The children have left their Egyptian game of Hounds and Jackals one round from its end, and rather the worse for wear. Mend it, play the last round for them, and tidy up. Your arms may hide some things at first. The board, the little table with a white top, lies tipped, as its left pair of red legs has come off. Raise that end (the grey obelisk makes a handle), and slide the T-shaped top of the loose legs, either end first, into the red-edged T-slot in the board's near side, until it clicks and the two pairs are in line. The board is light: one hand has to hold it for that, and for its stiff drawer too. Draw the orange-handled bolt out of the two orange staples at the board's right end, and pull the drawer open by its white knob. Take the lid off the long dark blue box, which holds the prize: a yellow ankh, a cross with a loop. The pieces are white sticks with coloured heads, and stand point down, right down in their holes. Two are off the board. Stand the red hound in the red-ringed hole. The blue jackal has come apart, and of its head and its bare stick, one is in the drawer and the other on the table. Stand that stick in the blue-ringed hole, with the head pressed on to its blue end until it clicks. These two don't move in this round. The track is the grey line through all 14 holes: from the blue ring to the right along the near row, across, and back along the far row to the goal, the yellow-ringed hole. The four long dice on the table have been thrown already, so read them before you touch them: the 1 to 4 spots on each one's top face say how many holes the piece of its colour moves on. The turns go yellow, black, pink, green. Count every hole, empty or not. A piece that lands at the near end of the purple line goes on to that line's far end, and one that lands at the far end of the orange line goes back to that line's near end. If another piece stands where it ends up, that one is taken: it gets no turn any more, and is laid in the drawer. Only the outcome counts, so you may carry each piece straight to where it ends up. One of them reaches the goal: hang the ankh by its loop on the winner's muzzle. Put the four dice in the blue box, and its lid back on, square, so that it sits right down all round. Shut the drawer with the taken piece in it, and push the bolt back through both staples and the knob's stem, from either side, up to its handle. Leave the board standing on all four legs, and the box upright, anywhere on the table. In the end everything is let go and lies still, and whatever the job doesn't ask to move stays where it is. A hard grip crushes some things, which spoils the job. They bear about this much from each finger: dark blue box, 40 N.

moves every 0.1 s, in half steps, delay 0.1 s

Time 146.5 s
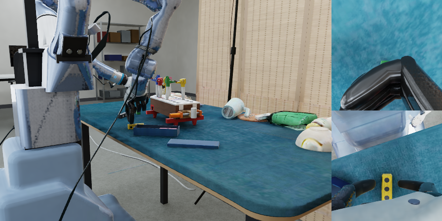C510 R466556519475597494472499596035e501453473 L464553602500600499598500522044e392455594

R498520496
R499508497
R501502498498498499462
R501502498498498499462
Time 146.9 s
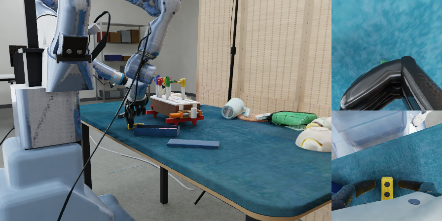C510 R466559519475597493472499596026e500457473 L464553602500600499598500522044e392455594

R501500498500500500488
R501500498500500500488
R500500500500500500488
hold
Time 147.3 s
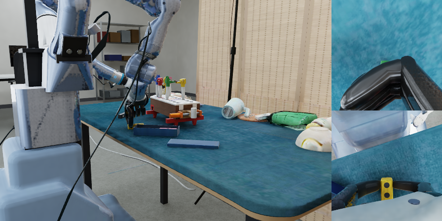C510 R466559519475597493471500596017e501456473 L464553602500600499598500522044e392455594

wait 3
R508466496501504503490
R514432490500508507490
R545424473501522520490
R570434454500534532490
R596460434497538532490
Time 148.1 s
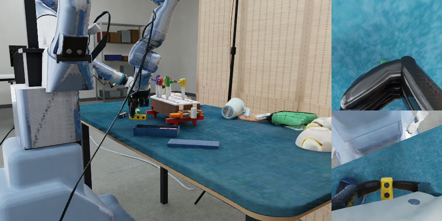C510 R470547515463593496482497598017e505448468 L464553602500600499598500522044e392455594

R599474429497536532490
R600486428497534529490
R596490430496530527490
R559510456498516513490
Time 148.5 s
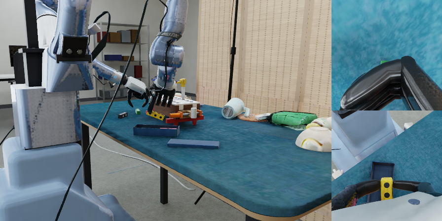C510 R488542501440580506509499600017e511443453 L464553602500600499598500522044e392455594

R528528483e502526475
R498518499
R499506502
hold
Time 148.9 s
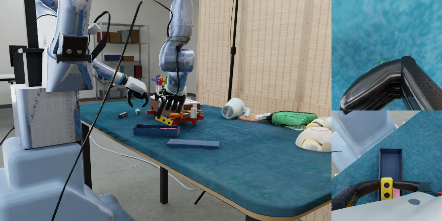C510 R494545497438578508513500599017e511446448 L464553602500600499598500522044e392455594

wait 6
R501510503499504502490
R502522504499506502490
R500518493
R498508484
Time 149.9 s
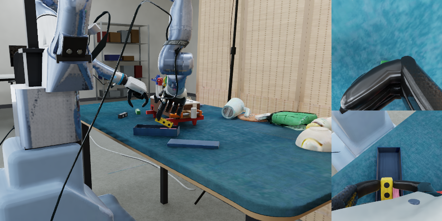C510 R494548497438577510515500599017e511448447 L464553602500600499598500522043e392455594

R501510488
R503518495
R503522499
R503522499
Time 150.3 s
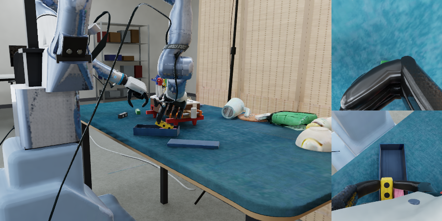C510 R494550496438578510516500599017e511451446 L464553602500600499598500522043e392455594

R506516502
R511508502
R514502505
R515502503
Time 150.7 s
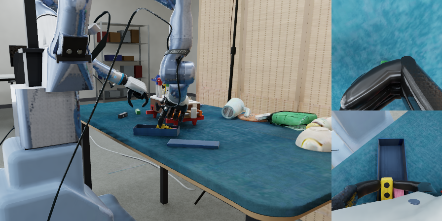C510 R495553496437577510516500599017e510453446 L464553602500600499598500522043e392455594

R509502501
hold
hold
hold
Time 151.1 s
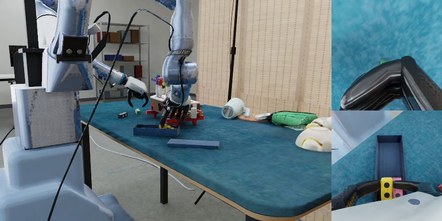C510 R497553496438578510516500599017e510453446 L464553602500600499598500522043e392455594

R500502500499500502518
R500500500499500502518
R500500500498500499514
R500500500500500500505
hold
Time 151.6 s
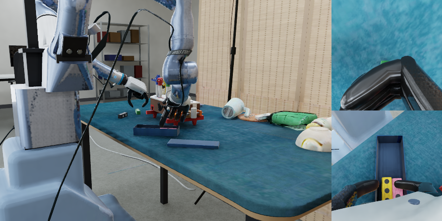C510 R497553496437577509516501599024e510453447 L464553602500600499598500522043e392455594

hold
hold
R515470496 L499512502
R532438493499500497500 L497522501
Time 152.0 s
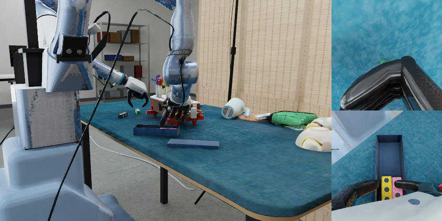C510 R497552496437577509516501599025e510452446 L464553603501600499598500522043e392455594

R555452462498502482517 L496530499
R562482431496502471517 L497530498
R564504406493504468525 L497518498
R567508405495504465519 L497508498
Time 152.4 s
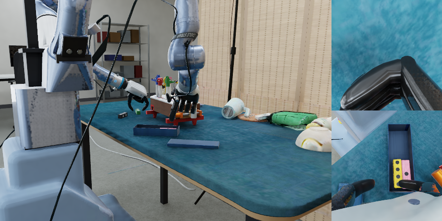C510 R507546487449586508516500599042e512444442 L464558603501600499598499522043e392459593

R566512402493504464525 L497502501502500501460
R566512402493504464518 L498502499502500501460
R544526436497502476512 L498502499500500500487
R523540467500502490506 L498502499499500502487
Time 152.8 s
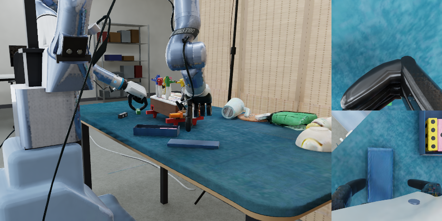C510 R520549468471596505518500598066e511446432 L464558603500600500598500522017e392460593

R505528493499500497505 L498502499500500500487
R502508501
R502500504
hold
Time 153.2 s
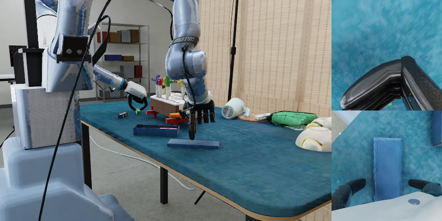C510 R521553466474596504518501598068e510450429 L464558603501600500598499522017e392459593

hold
L500470490502504501490
L501440481503510499490
L510440446509532494490
L514458412514552493490
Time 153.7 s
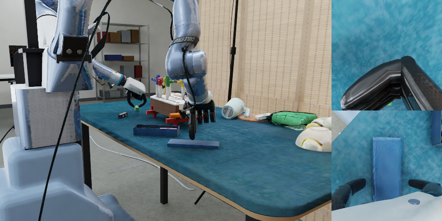C510 R521553466474597504518501598068e510450430 L463552599500600501599499515017e391455594

L511474384514564493490
L511474391517564492490
L513474388516564491490
L514472386516564491490
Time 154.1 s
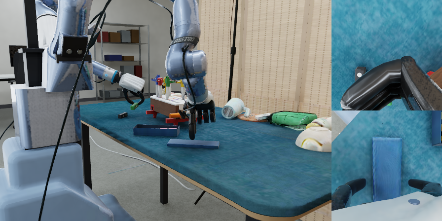C510 R521553466474597504518500598068e510450430 L465547577507599510596496472017e392452595

L520478385513562492490
L527482385511560491490
L536488387510560490490
L541492390507560490490
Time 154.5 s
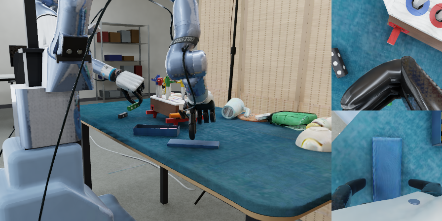C510 R521553466474597504518500598068e510450430 L469543554519597514575495434017e401450594

L544494389508560488490
L543494387508560488490
L543494384507560490490
L543490387508560488490
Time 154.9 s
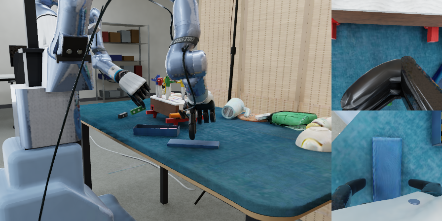C510 R521553466474597504518500598068e510450430 L478543532529595508542495409017e418450586

L543490384506560487490
L543492384506560487490
L536496394505556489490
L528498405504550491490
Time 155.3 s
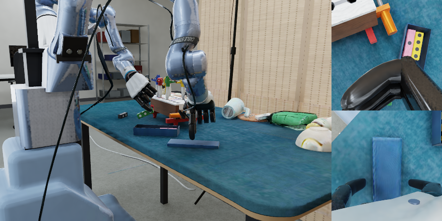C510 R521553466474597504518500598068e510450430 L487542510537593499503498400017e435451572

L513510446502528494490
L500520478499510497490
L495516497
L498504496
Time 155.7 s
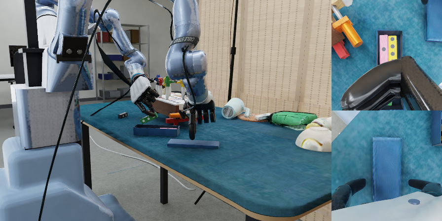C510 R521553466474597504518500598068e510450430 L489545501540592494486500401017e441456562

hold
hold
L498496499
L498496499
hold
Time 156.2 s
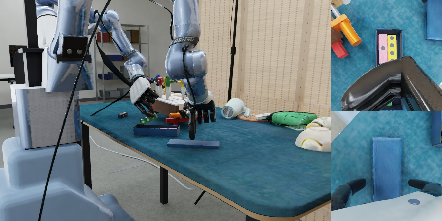C510 R521553466474597504518500598068e510450430 L489545501540592494486500401017e441457561

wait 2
L503508499495502507490
L504518498488504514490
L500524500493504507490
L491524499
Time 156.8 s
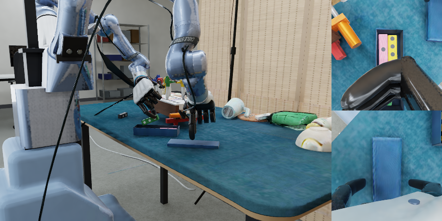C510 R521553466474597504518500598068e510450430 L490547501535593490485494401017e440462559

L493524503
L497524505
L491516506
L487508505
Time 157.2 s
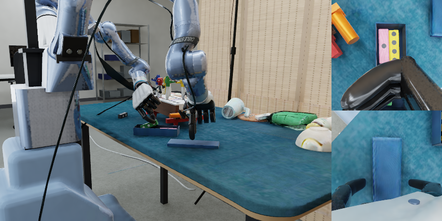C510 R521553466474597504518500598068e510450430 L489551502534593489485494401017e438469557

L486504507
L487504508
L493504507
L499502504
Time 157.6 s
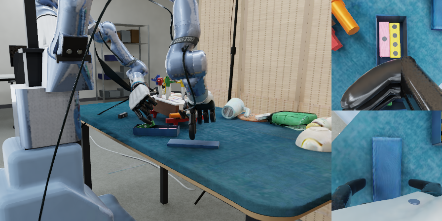C510 R521553466474597504518500598068e510450430 L487552503534593488484493401017e438468558

hold
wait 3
L500500500500500500518
L500500500500500500518
L500500500500500500514
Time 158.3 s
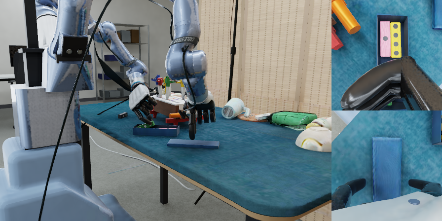C510 R521553466474597504518500598068e510450430 L487552503534593489484494401020e437468559

L500500500500500500505
hold
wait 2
L492466504
L483434508
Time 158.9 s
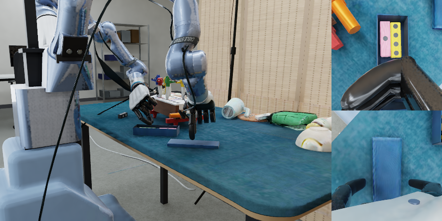C510 R521553466474597504518500598068e510450430 L486552503534593489484494401024e437467560

L478444546498478506505
L468476580496458509505
L458502604495446514506
L457504609493442517505
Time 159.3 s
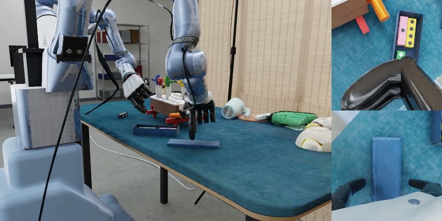C510 R521553466474597504518500598068e510450430 L479544514532595493503492400026e433453573

L456506611493442517506
L455506609494442515505
L453508608493442517506
L455508609493442517505
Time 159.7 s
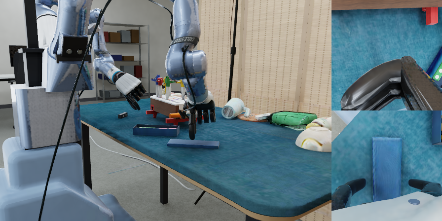C510 R521553466474597504518500598068e510450430 L470545535522598500543490410029e417450587

L455506609494444515506
L453506608494444515505
L455506609494442515506
L455506609494442515505
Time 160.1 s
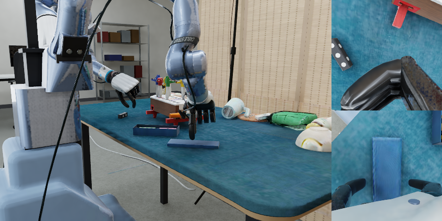C510 R521553466474597504518500598068e510450430 L461546558510599502575493435031e402448594

L456508603494446515506
L458510597494450513505
L476524556495470507500
L491538520499488502500
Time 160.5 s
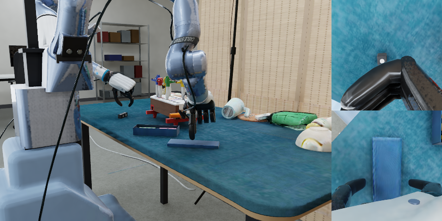C510 R521553466474597504518500598068e510450430 L452549578500600500594500465034e392446596

L502526497
L502508497
L504498501
hold
